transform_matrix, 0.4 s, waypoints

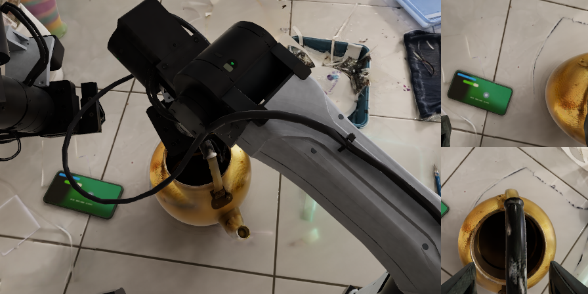R 268 59 287, 46 19 -87, 49 -87 7, 55. L 274 245 285, 44 0 -90, 9 -99 4, 98. Camera 2 0 700, 47 3 -88, 1 -100 -3
right matrix: 0.738 0.492 0.461 0.268 0.457 -0.868 0.194 0.059 0.496 0.068 -0.866 0.287; gripper: 0.055
left matrix: 0.893 0.095 0.440 0.274 0.103 -0.995 0.005 0.245 0.438 0.041 -0.898 0.285; gripper: 0.098

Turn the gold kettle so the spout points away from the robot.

right matrix: 0.774 0.518 0.365 0.281 0.495 -0.854 0.162 0.063 0.395 0.055 -0.917 0.249; gripper: 0.044
left matrix: 0.840 0.426 0.336 0.270 0.432 -0.900 0.063 0.269 0.329 0.092 -0.940 0.239
